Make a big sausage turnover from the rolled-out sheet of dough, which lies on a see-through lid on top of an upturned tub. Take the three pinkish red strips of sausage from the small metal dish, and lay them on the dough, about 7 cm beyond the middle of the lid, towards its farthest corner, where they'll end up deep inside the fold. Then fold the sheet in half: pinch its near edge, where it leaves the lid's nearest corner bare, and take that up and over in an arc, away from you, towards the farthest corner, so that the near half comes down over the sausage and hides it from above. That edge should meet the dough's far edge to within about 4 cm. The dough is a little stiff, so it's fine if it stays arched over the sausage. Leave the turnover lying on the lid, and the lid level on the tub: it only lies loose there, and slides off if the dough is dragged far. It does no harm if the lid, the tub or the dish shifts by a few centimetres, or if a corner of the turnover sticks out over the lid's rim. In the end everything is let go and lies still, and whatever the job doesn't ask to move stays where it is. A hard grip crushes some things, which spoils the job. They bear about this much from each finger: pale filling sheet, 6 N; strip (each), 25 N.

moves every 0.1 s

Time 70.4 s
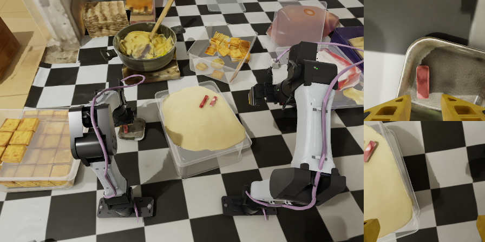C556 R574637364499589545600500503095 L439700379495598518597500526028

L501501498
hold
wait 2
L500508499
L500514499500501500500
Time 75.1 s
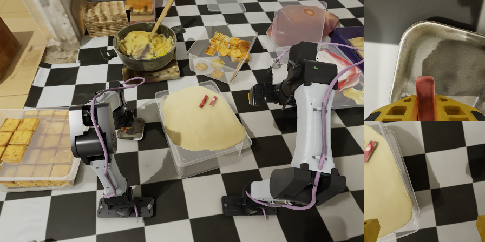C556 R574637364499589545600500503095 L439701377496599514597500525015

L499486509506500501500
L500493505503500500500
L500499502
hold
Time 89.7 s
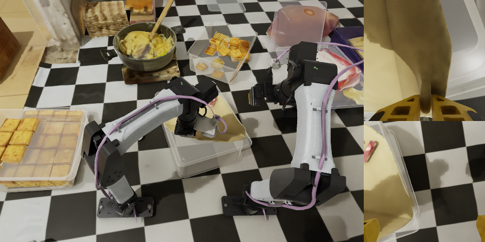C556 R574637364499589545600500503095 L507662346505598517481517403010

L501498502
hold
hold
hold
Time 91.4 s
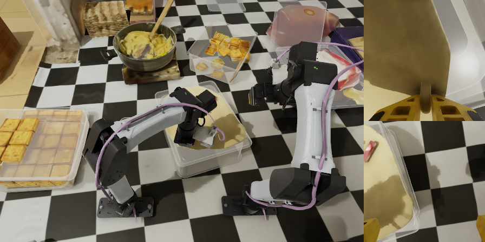C556 R574637364499589545600500503095 L506674342501600507478507403010

L498511498
L498508500502498500523
L498505500502498500523
L498505499501498501513
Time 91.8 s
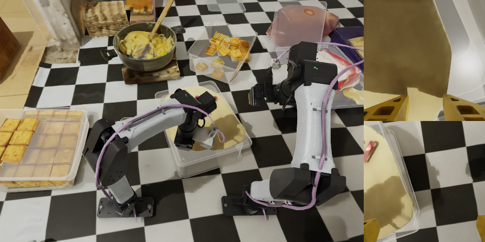C556 R574637364499589545600500503095 L506676342501600508478508403032

L497505498
L497504498
L497504498
L499502498
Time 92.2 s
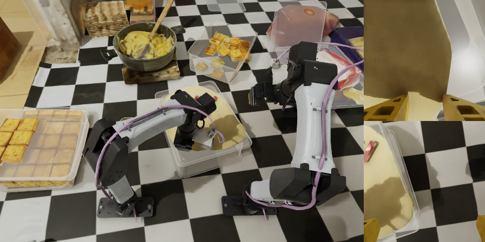C556 R574637364499589545600500503095 L505677342499600508479508402032

hold
L501498499
L500498500
hold
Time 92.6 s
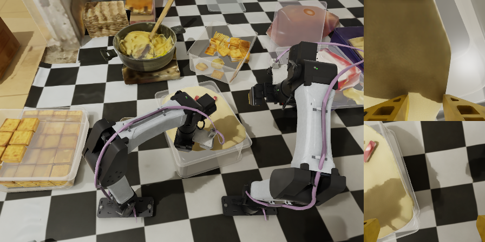C556 R574637364499589545600500503095 L505677342500600509480508402032

hold
hold
hold
L500500500500500500477
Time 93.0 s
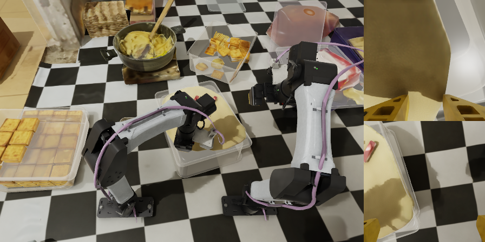C556 R574637364499589545600500503095 L505677342500600509480509402026

L500500500500500500477
L500500500500500500488
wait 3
L500491501
L500481502
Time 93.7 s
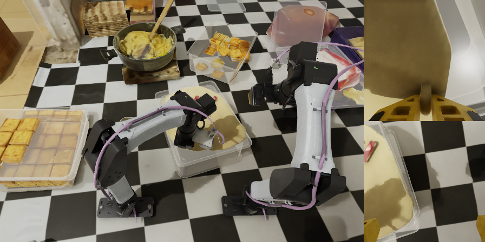C556 R574637364499589545600500503095 L505676342500600509480509402010

L504461512504500496500
L506446520508501494500
L506458517507501495500
L504476512505501497500
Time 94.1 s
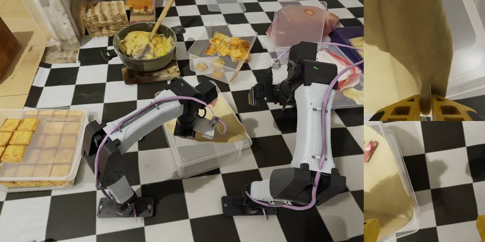C556 R574637364499589545600500503095 L506663346504599516482516403010

L502493503
L502498501
L502498501
L502497502
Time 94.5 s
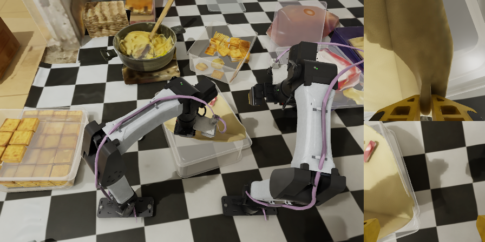C556 R574637364499589545600500503095 L506663346504599516482517403010

L502497502
L502498501
L502500500
hold
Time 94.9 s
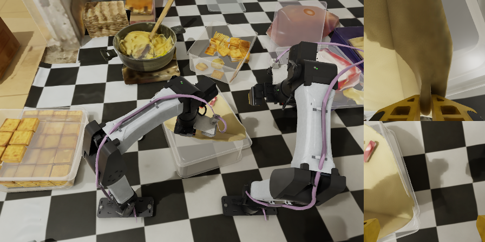C556 R574637364499589545600500503095 L507662347504599517480517403009

hold
L500512495497500501500
L499521491496500502500
L497528488494500503500
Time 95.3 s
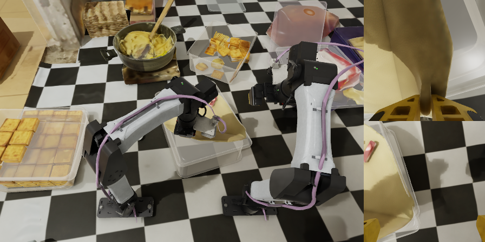C556 R574637364499589545600500503095 L506664345503599514480514403009

L497529487494499503500
L497524490496499503500
L498519494498499502500
L498517496
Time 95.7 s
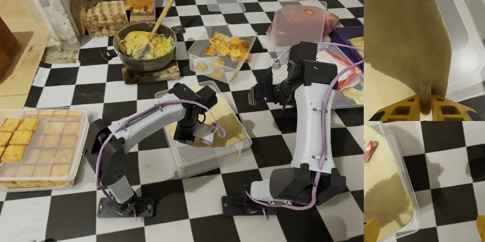C556 R574637364499589545600500503095 L506670343501600509478509403009

L498516497
L499516497
L499515498
L499514498
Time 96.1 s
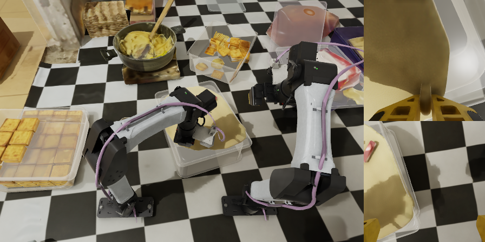C556 R574637364499589545600500503095 L506674342500600508478507403009

L499513499
L499510500502498500523
L499507500502498500523
L499505499501498500514
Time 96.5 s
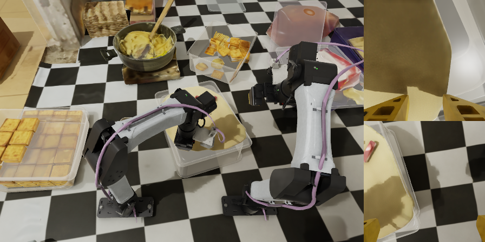C556 R574637364499589545600500503095 L506675342501600508478508403032

L497505498
L496505498
L497504498
L498501499
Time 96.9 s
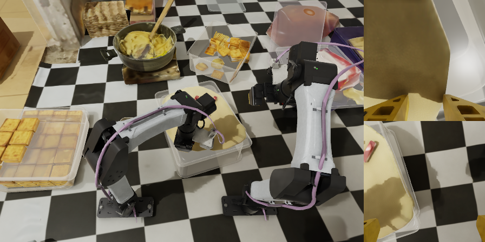C556 R574637364499589545600500503095 L506677341500600507479507403032

hold
L499498501
hold
hold
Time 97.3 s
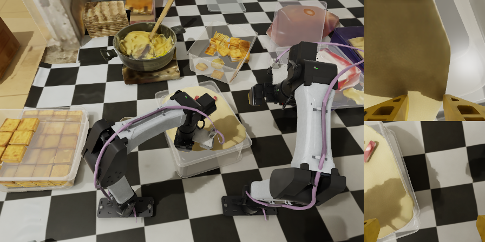C556 R574637364499589545600500503095 L506677341500600509480508402032

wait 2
L501500500
L502499500
L502499500
L502499500
L502499500
L503499500
L503499500
L502499501
L502499502
L502499502
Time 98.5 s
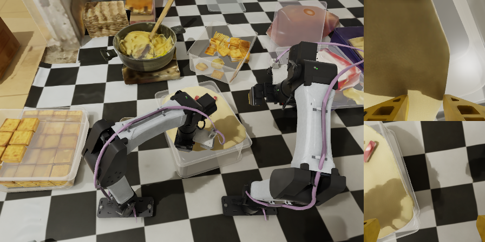C556 R574637364499589545600500503095 L506676341501600509480509403032

L501500501
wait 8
L500502500
hold
hold
hold
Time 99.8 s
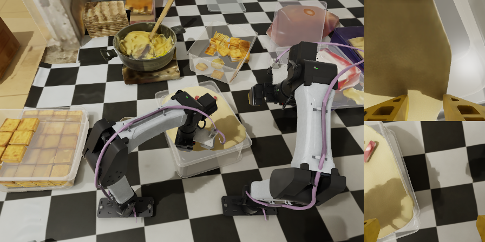C556 R574637364499589545600500503095 L506677342501600509480509402032

hold
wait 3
L499501499500500500477
L499501499500500500477
L499501499500500500487
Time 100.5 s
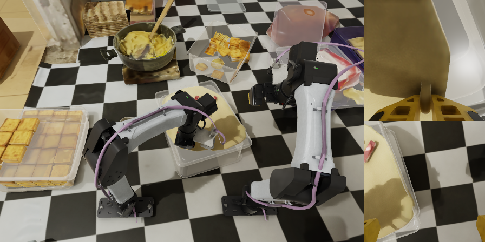C556 R574637364499589545600500503095 L506677341500600508480508402010

hold
hold
hold
L499490501
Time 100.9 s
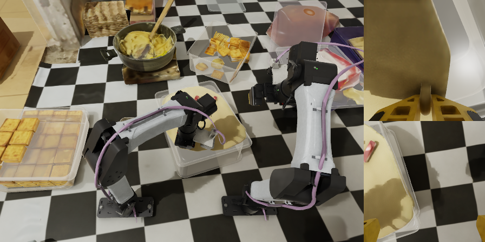C556 R574637364499589545600500503095 L506677341500600508480508402009

L500481502
L503460512505500497500
L505444520509500495500
L505456517508501495500
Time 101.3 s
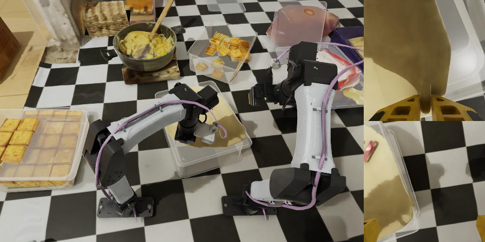C556 R574637364499589545600500503095 L507666344502599513480513403009

L504475513505501496500
L502492504
L502496502
L502496502
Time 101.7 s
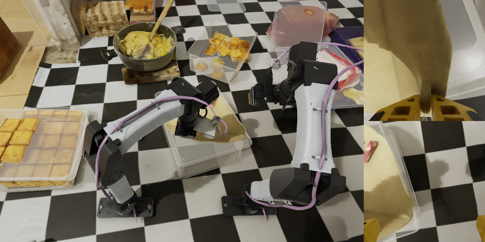C556 R574637364499589545600500503095 L507663345504599516481516403009

L502496502
L502496502
L502496502
L502496501
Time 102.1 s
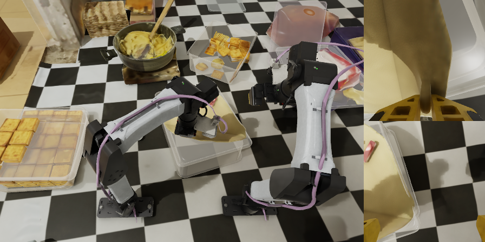C556 R574637364499589545600500503095 L507663346504599515480516403009

L502498500
L502499499
hold
hold
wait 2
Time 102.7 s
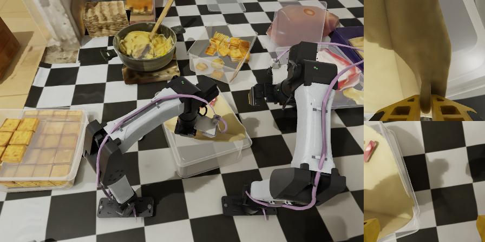C556 R574637364499589545600500503095 L507662346504599516480516403009

L504481512503501495500
L507463524506501491500
L511451537506503484500
L512449540504505481500
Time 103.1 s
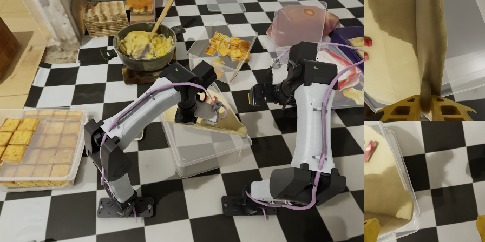C556 R574637364499589545600500503095 L509653353512597521481523404009

L512463538501507482500
L513473535498508484500
L514479530497508485500
L516483534498508484500
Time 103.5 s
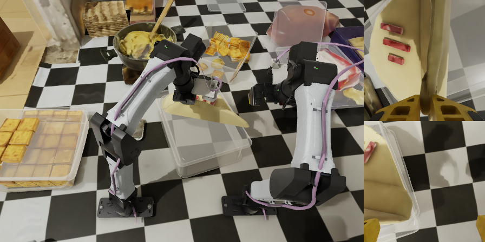C556 R574637364499589545600500503095 L511642369529593521481527405010

L517485536500508482500
L517487537501508481500
L518492540502507482500
L519496543503507482500
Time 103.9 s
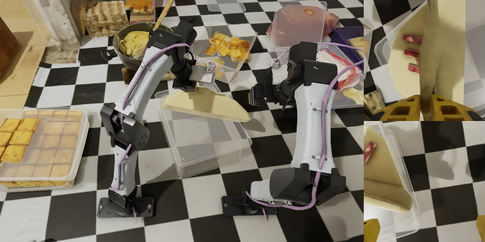C556 R574637364499589545600500503095 L514641381543588518480528406010

L519498544503507483500
L519504545504506483500
L519508544505506483500
L518511541505506484500
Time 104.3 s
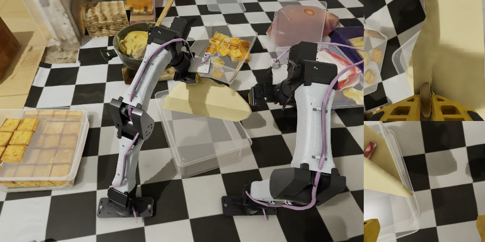C556 R574637364499589545600500503095 L517643392553583518480532407010

L519516541505505486500
L519524543505504489500
L519529541503504491500
L517532535502503493500
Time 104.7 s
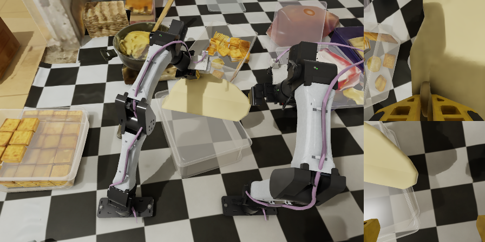C556 R574637364499589545600500503095 L519649405561577521481539410010

L515533528500503494500
L513532523500503495500
L510525517500502496500
L510528515499502498500
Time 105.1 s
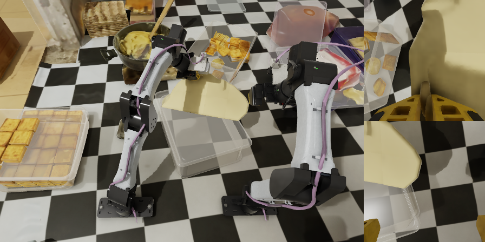C556 R574637364499589545600500503095 L521657412564574519481539410010

L509531515498501499500
L508534515497500500500
L507534513497500501500
L506533512497500502500
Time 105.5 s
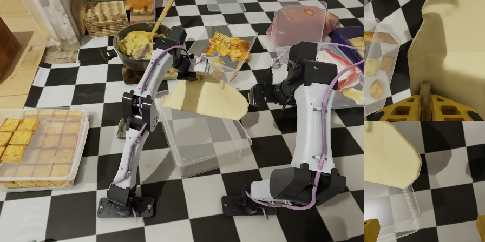C556 R574637364499589545600500503095 L522660413565574518481538409010

L506532510497500502500
L505533509497499503500
L504534508497499503500
L504536507496499503500
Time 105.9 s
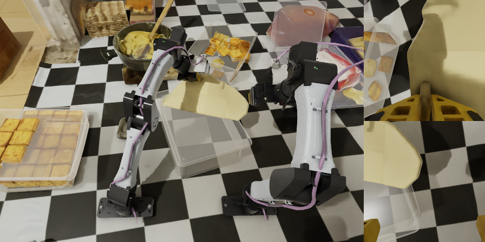C556 R574637364499589545600500503095 L522662414566573517481537409010

L503537506495499504500
L503535506496499505513
L503534505496499505513
L502532504496499504508
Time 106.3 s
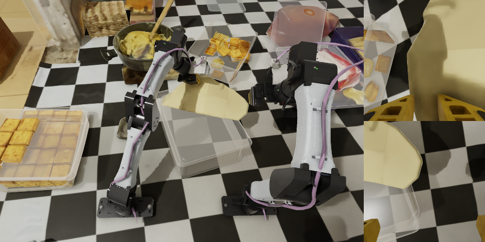C556 R574637364499589545600500503095 L523665415566574516481536409022

L501524502497499504500
L501523502497499504500
L501521501497499504500
L501521501497499504500
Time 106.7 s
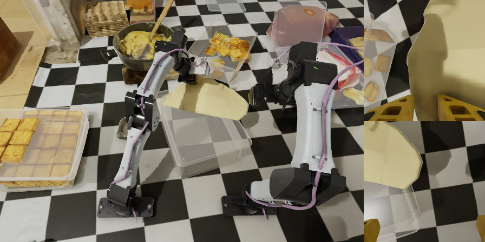C556 R574637364499589545600500503095 L523666416565574516481536409022

L501520501497499503500
L500517500497499503500
L500513499497499502500
hold
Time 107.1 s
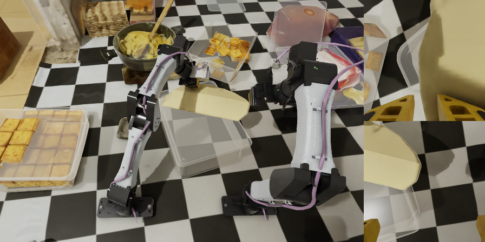C556 R574637364499589545600500503095 L523672416563577514480534408022

L499496499
L499496499
L499496499
L499496499
L499496499
L499496499
L499496499
L499496499
L499496499
L494476496504499500500
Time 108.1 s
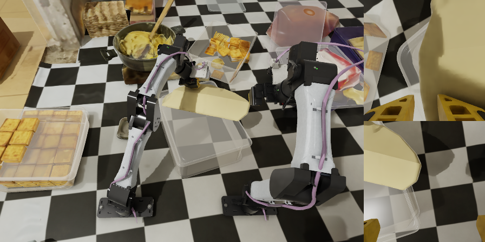C556 R574637364499589545600500503095 L523672416563577515480533408022

L489455493508498502500
L474444484512497503500
L461433477516497502500
L469437482517499500500
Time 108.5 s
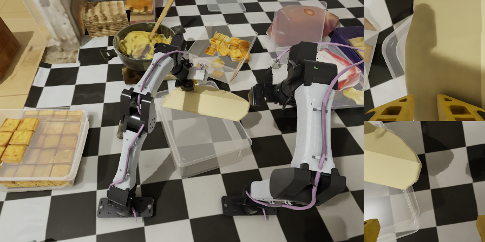C556 R574637364499589545600500503095 L516666407557581514481530407022

L476442496521500497500
L482461505519500497500
L483481501513500499500
L485481502512500499500
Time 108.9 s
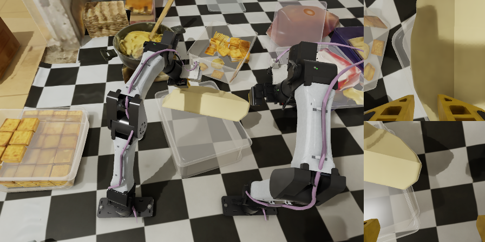C556 R574637364499589545600500503095 L510661404556580521482537409022

L487473503514501498500
L489467503515501498500
L490466503515501497500
L491468502514501498500
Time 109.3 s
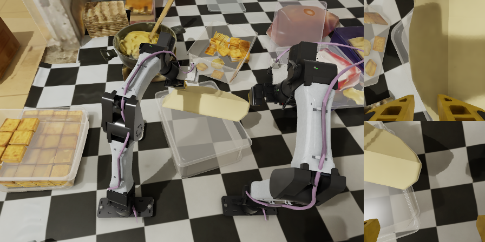C556 R574637364499589545600500503095 L507659403556579524482540410022

L491471502513501498500
L491472502513501498500
L493473504512501498500
L495473505512501498500
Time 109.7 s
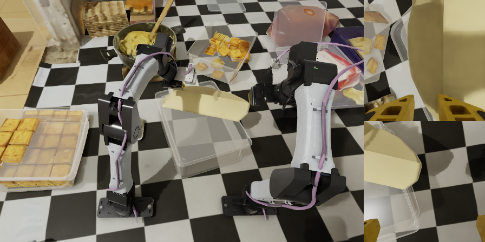C556 R574637364499589545600500503095 L506659402555579526482542411022

L497474506511501497500
L497474505511501497500
L497475505510501497500
L497473505510501497500
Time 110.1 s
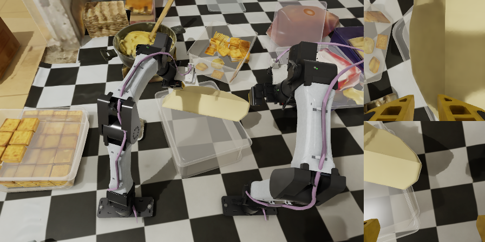C556 R574637364499589545600500503095 L505659402555579527482543411022

L498475504509501498500
L500482503507501498500
L502491502504501499500
L502497502
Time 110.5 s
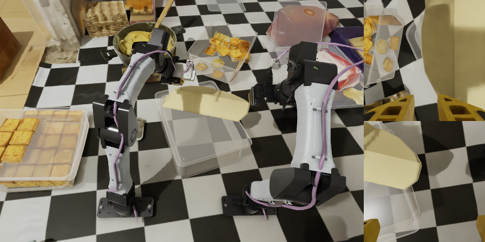C556 R574637364499589545600500503095 L504652403557575533482550415022

L502501501
hold
hold
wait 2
L501502500
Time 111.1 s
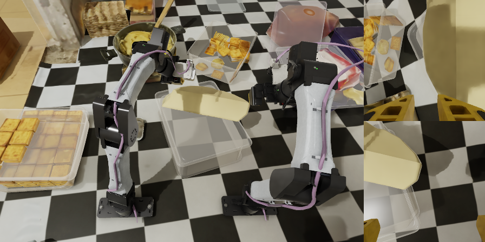C556 R574637364499589545600500503095 L505652404557575534482551416022

L501502500
L500503500
L500503500
L500504500
L501503500
L501503500
L500503500
L500504500
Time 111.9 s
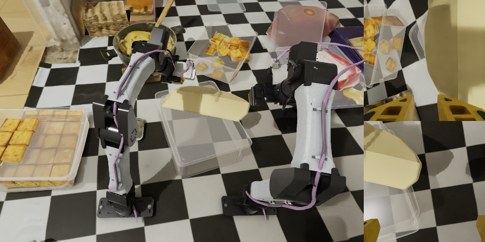C556 R574637364499589545600500503095 L505651404557575534482552416022

L500505500
L500504499
L500503499
hold
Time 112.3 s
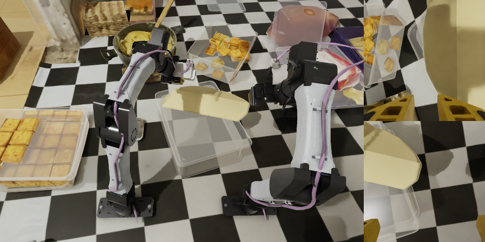C556 R574637364499589545600500503095 L505652404557575533482551416022

hold
hold
hold
hold
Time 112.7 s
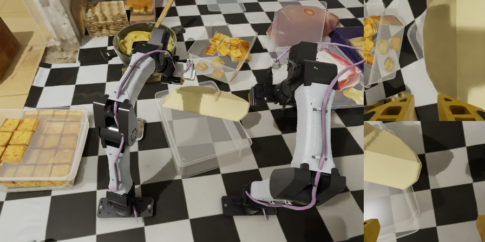C556 R574637364499589545600500503095 L505652404557575533482551416022

done
